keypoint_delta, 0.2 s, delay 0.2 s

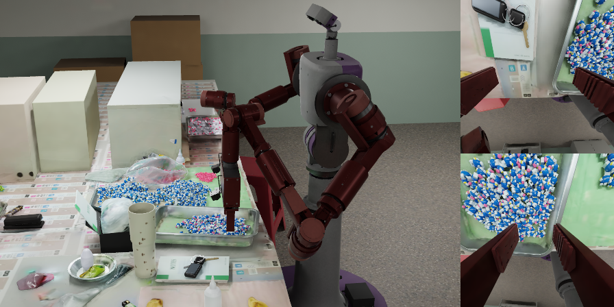R -10 728 1641, -4 100 -7, -4 7 100, 41. L -3 701 1387, -2 100 2, -7 -2 100, 92. Camera 852, 0 34 94, 100 0 0

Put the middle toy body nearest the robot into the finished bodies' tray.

done
